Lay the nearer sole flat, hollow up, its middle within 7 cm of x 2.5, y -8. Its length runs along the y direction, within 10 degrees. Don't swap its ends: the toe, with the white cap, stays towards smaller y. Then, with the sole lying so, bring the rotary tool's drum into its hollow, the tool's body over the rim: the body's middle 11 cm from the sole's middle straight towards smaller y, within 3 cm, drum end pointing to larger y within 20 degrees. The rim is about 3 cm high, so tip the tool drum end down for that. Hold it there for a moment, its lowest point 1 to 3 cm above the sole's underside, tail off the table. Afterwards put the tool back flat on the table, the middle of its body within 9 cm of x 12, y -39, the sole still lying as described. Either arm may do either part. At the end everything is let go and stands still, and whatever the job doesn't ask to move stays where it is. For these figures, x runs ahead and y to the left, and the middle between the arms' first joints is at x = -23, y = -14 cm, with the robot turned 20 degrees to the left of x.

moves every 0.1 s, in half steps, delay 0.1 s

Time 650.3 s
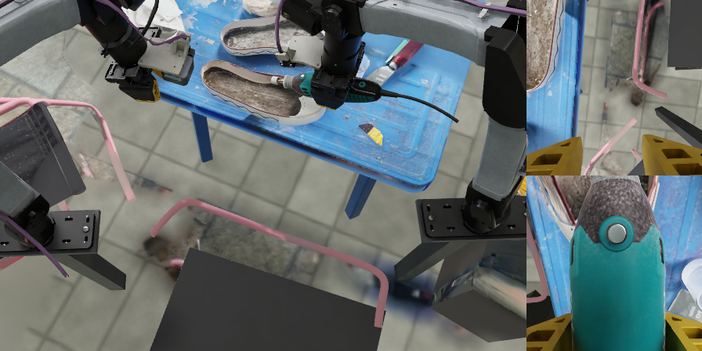C569 R538706376503600504535495593047 L459690366532594488473497404035

R475510494494492511490
R476508496496494512490
R476506496496494512490
R476506496496494512490
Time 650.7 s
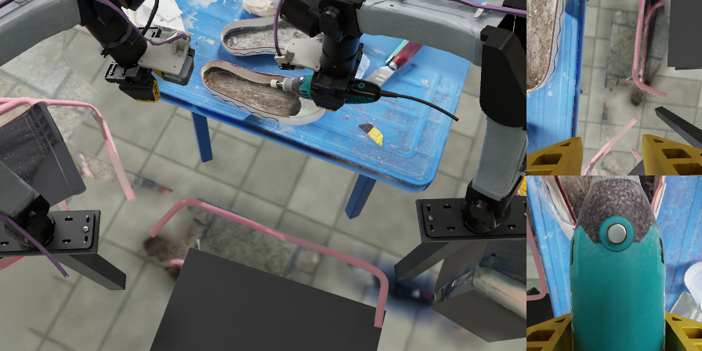C569 R538707376504600503534496594047 L459690366532594488473497404035

R476506496496494512490
R478506497496496512490
R484504498499498508490
R490504499
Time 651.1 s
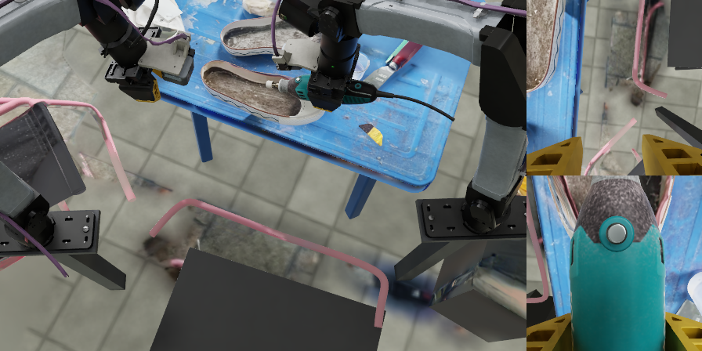C569 R536707376500600502532498595047 L459690366532594488473497404035

R496502497
hold
hold
hold
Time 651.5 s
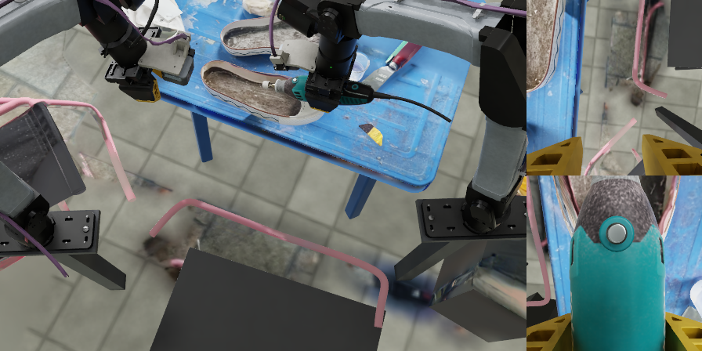C569 R535708375499600502532499595047 L459690366532594488473497404035

hold
R502508500
R502516500
R502516500
R500516502
R497514504
R497512506
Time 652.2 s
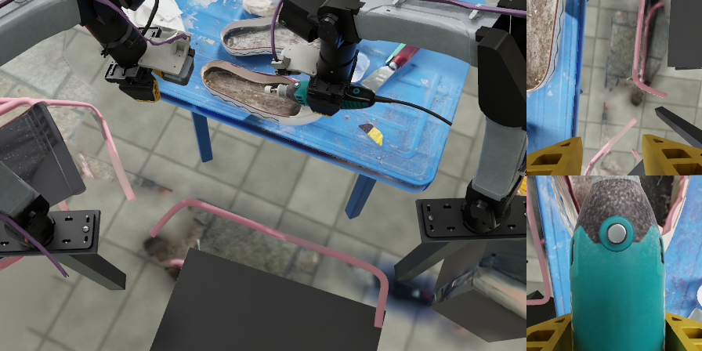C569 R536710374500600501532499595047 L459690366532594488473497404035

R497508504
R497504504500500500490
hold
R500500502498500498490
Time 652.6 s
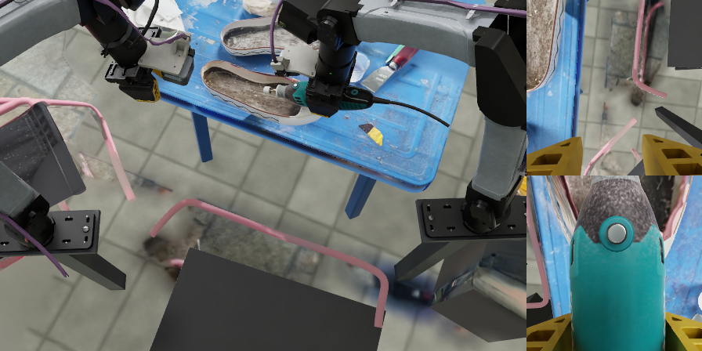C569 R535712375499600501532499595047 L459690366532594488473497404035

hold
R499494504497500493490
R499490504496500489490
R500490502496500485490
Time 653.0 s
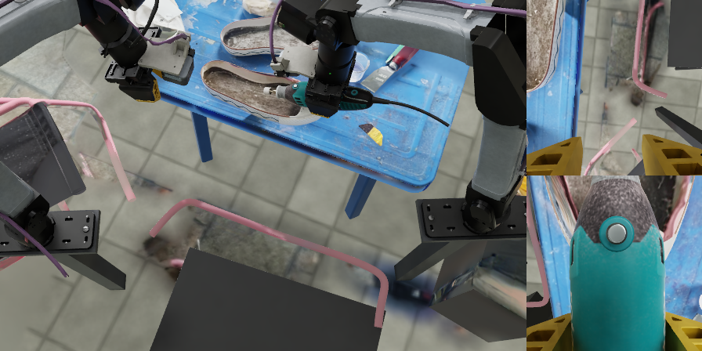C569 R535712375500600500532500595047 L459690366532594488473497404035

R502488502496500485490
R502490500500500488490
R504492501501500492490
R504492501501500494490
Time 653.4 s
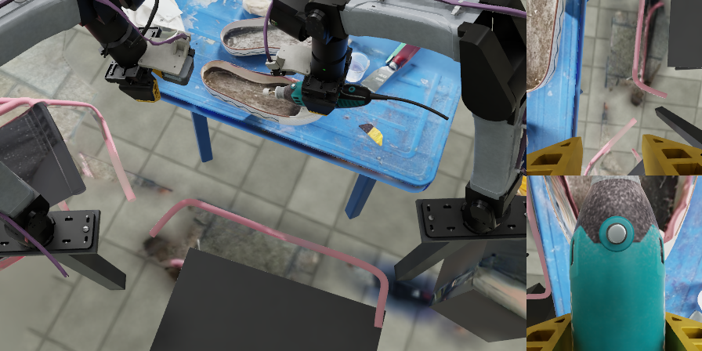C569 R535711375505600498531501595047 L459690366532594488473497404035

R506494501
R506492501
R504494501
R504494499
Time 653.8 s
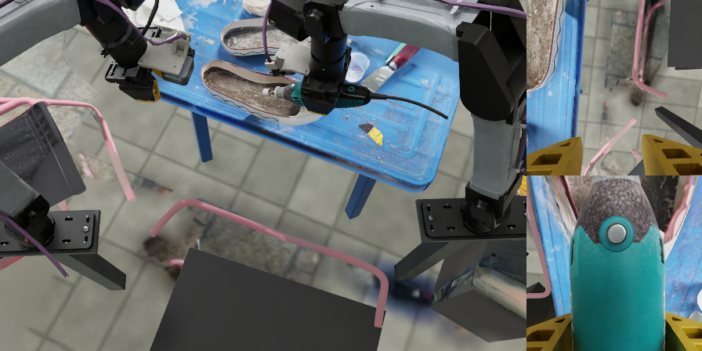C569 R534711375506600497531501595047 L459690366532594488473497404035

R506494499
R508496499
R508496501
R504496501
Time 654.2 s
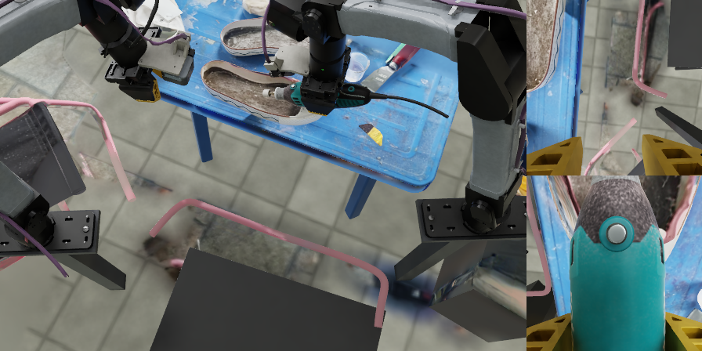C569 R535711375507600497530501595047 L459690366532594488473497404035

R502496502
hold
hold
hold
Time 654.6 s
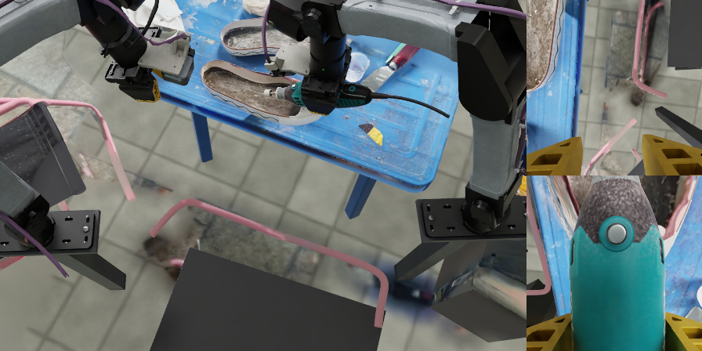C569 R535710375508600497531500595047 L459690366532594488473497404035

hold
R502476500504510503490
R502454500506518503490
R516444500509530505490
R530440500513540508490
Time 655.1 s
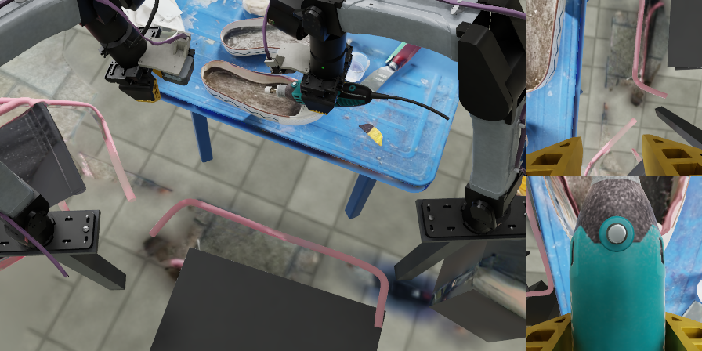C569 R535709375508600498535499594047 L459690366532594488473497404035

R551450497515546510490
R568464494515552510490
R578484495513554508490
R570496502517554509490
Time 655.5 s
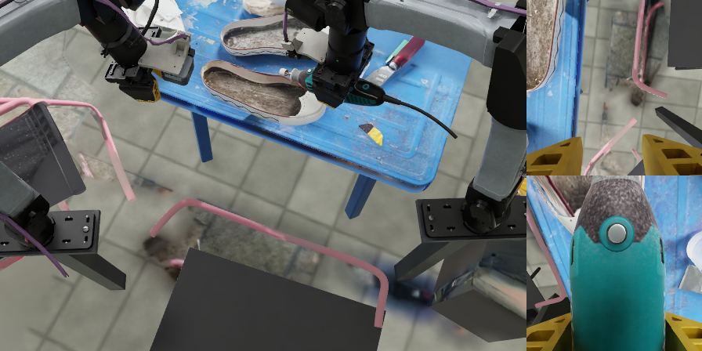C569 R542702373505600501554496584047 L459690366532594488473497404035

R557500509520554513490
R551500514522554515490
R548500515524554516490
R550502518526554516490
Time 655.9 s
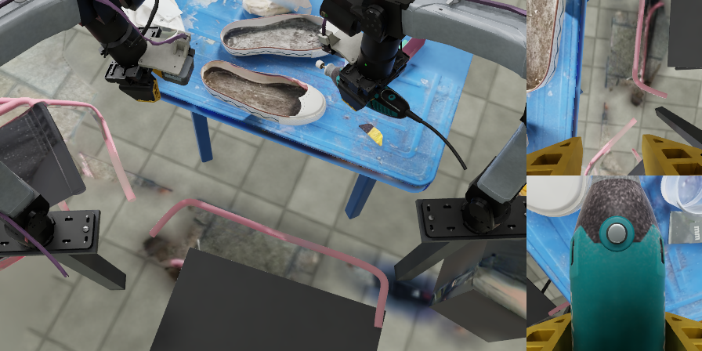C569 R554702371505600504575493566047 L459690366532594488473497404035

R550508518526554516490
R552510520526554514490
R549512521526554514490
R547514523528554514490
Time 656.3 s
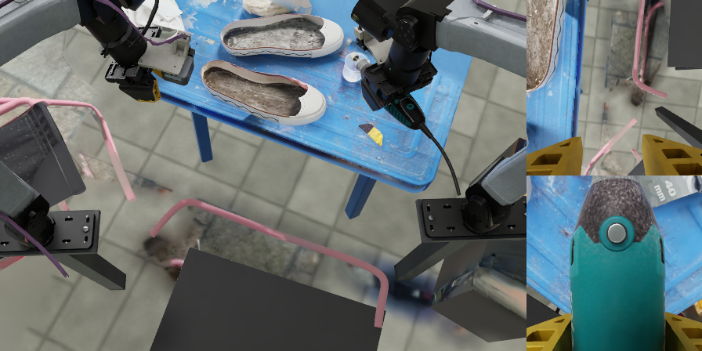C569 R565703370505599509590491543047 L459690366532594488473497404035

R547516523528552514490
R549518523528552514490
R549520525528554514490
R548520527530554513490
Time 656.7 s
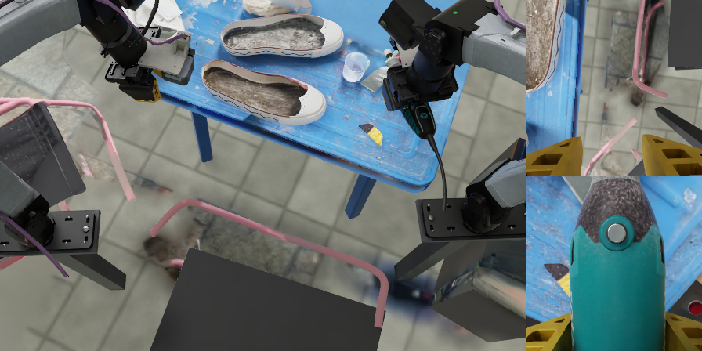C569 R574706368505599514598492518047 L459690366532594488473497404035

R548524529530552513490
R548526529530552513490
R534536531527540510490
R517542533525528508490
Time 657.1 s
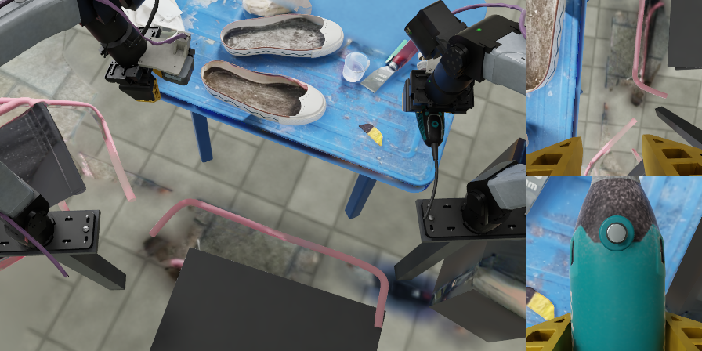C569 R583711367507598519599494491047 L459690366532594488473497404035

R505544535523516507490
R498530538523510507490
R496526538521508505490
R492522537521504505490
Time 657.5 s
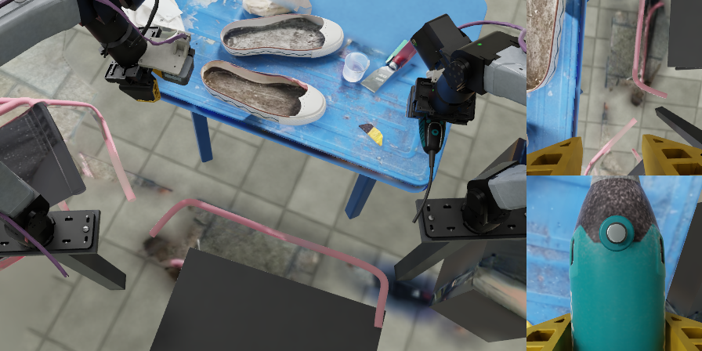C569 R585716367508598520598496483047 L459690366532594488473497404035

R495526534520504503490
R496528530516502502490
R498526528516502500490
R496526528516502502490
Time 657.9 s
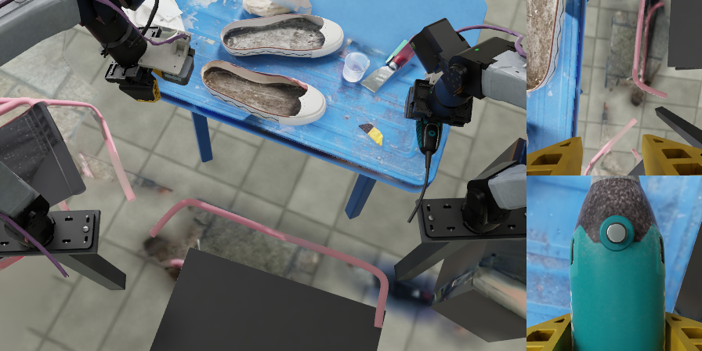C569 R585719368507597522598497482047 L459690366532594488473497404035

R496526528516502502490
R496522528516502502490
R496516528514502502490
R496510528516502502490
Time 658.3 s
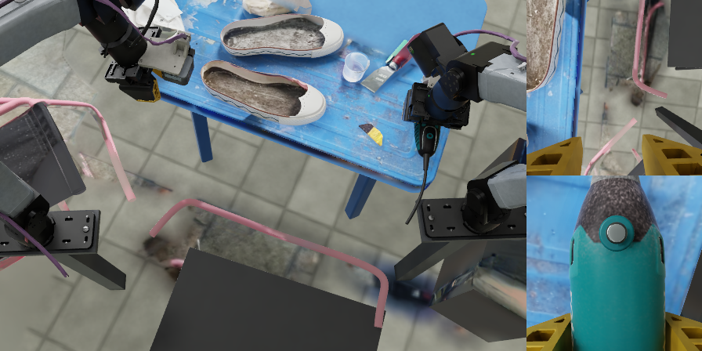C569 R585722368507597522598497481047 L459690366532594488473497404035

R496510526516502502490
R498508526514502502490
R498508524514502500490
R498506524512500500490
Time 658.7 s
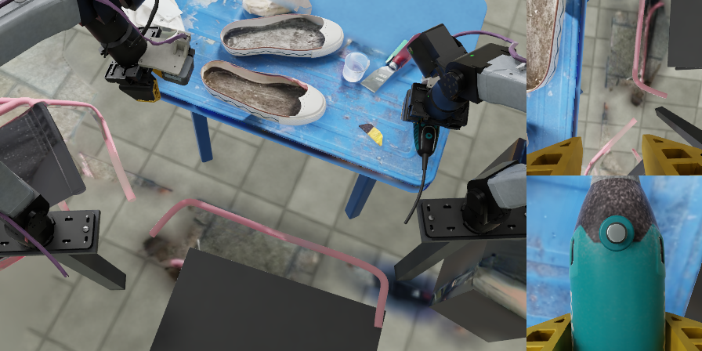C569 R585723368507597523598497481047 L459690366532594488473497404035

R496502524512500502490
R495500519510500503490
R494498513508500503490
R497498510
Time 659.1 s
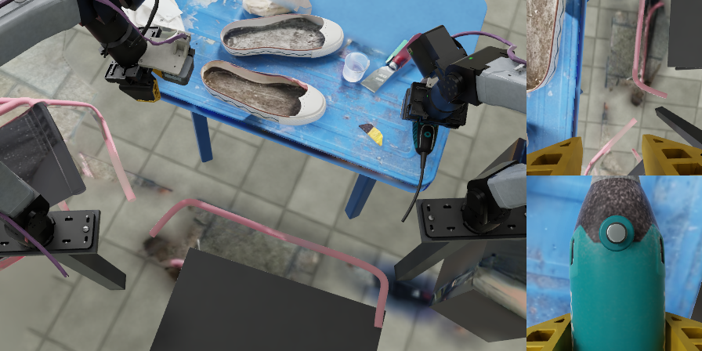C569 R585723370507596527598498480048 L459690366532594488473497404035

R497498506
hold
hold
hold
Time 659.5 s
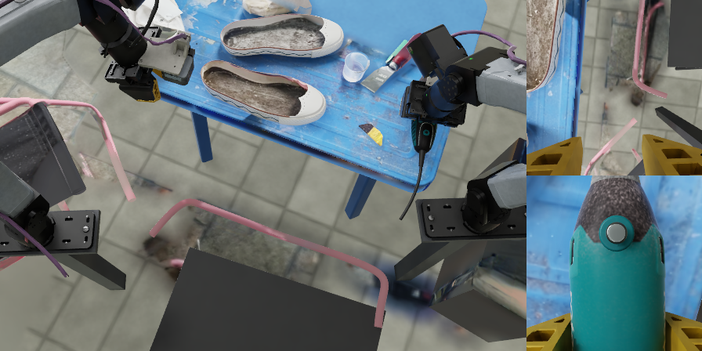C569 R584723371506596529598499480048 L459690366532594488473497404035

hold
R500500498500500500514
hold
hold
R499502492496498499491
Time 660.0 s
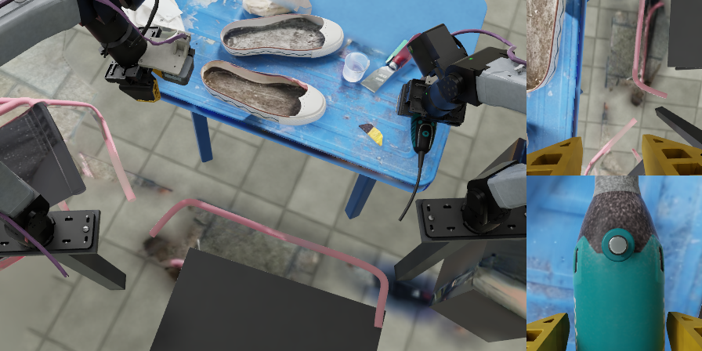C569 R584723373507595531598500480060 L459690366532594488473497404035

R499502490494498499491
R501502490494498499494
R501502490
R501502490
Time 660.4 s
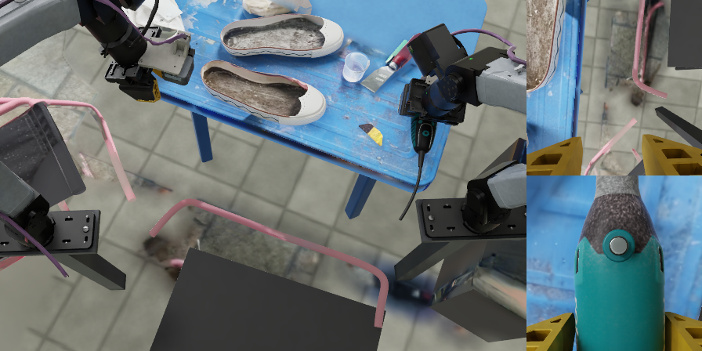C569 R584723373507595531598500480051 L459690366532594488473497404035

R499502490
R499502492496500499508
R501502494496500499508
R501500496498500502505
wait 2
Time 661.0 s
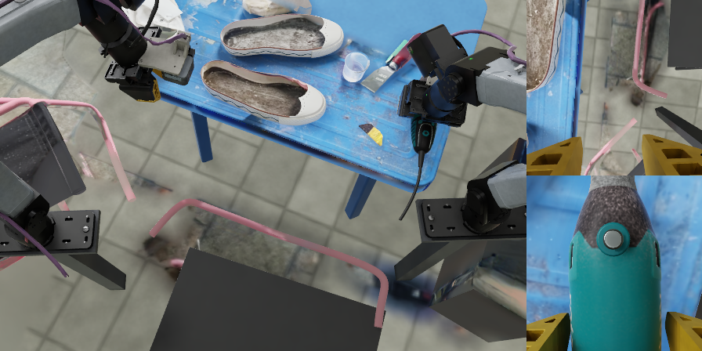C569 R585723372507595529598499480058 L459690366532594488473497404035

hold
R496480501500500502520
R498460502500500500520
R498426502502500500510
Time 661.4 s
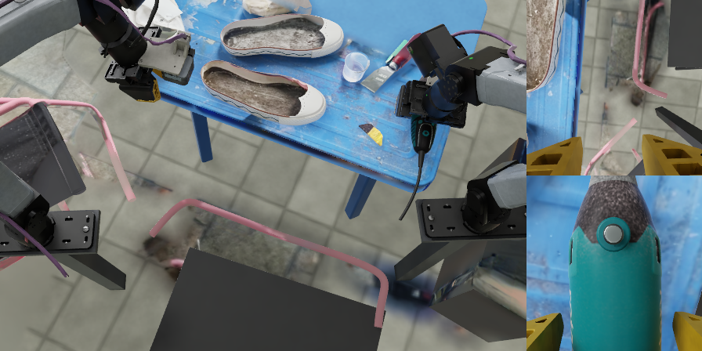C569 R585722372507596528598499480072 L459690366532594488473497404035

R500404500
R505392495
R508390487494500497500
R511406481491500495500
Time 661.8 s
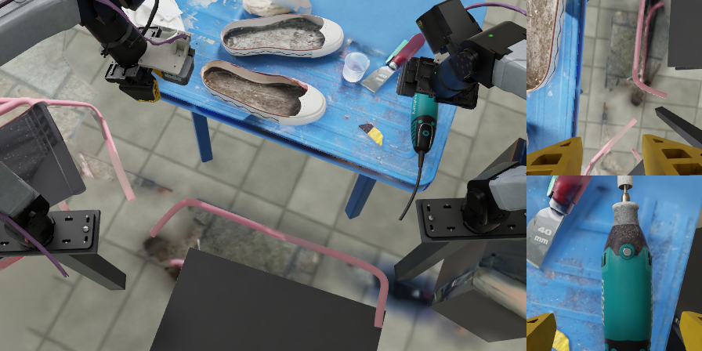C569 R583706375504594533598502480077 L459690366532594488473497404035

R513420478489500494500
R514458476489500494500
R511484479491500495500
R509504483493500495500
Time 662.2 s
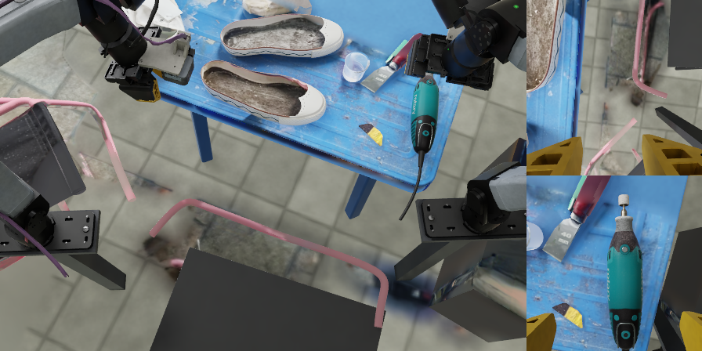C569 R583693374505595532598502480077 L459690366532594488473497404035

R505504491
R503502496
hold
hold
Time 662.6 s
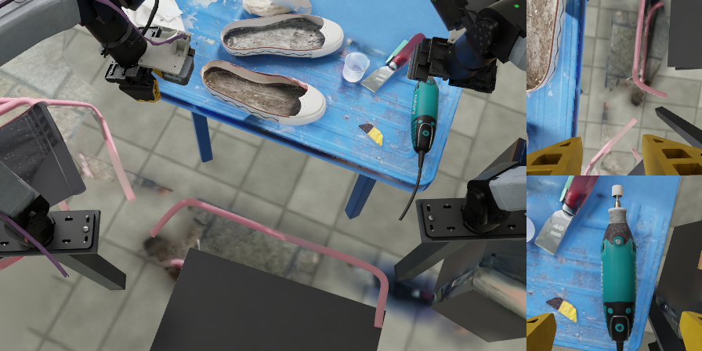C569 R584693372506595529598500480077 L459690366532594488473497404035

hold
hold
hold
hold
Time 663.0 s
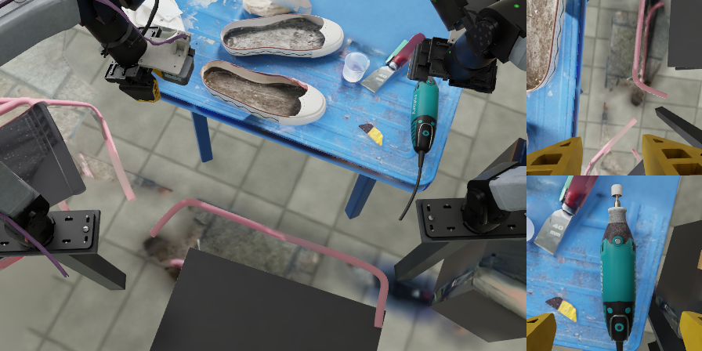C569 R584693372506595529598500480077 L459690366532594488473497404035

hold
hold
hold
hold
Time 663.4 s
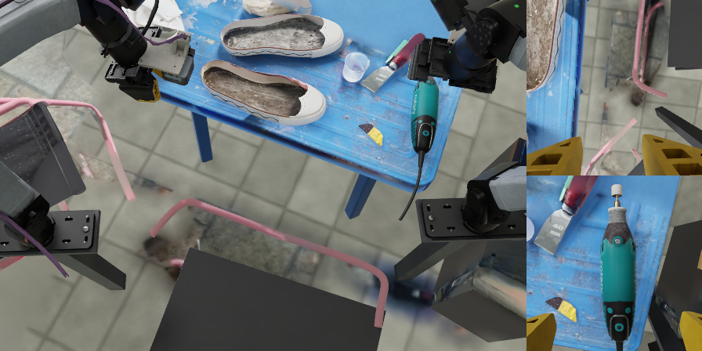C569 R584693372506595529598500480077 L459690366532594488473497404035

hold
hold
hold
hold
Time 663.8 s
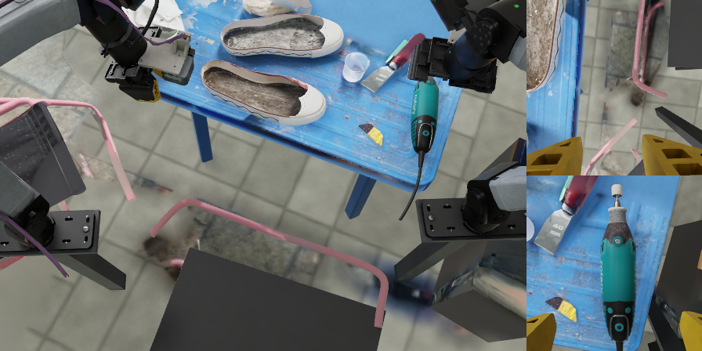C569 R584693372506595529598500480077 L459690366532594488473497404035

done
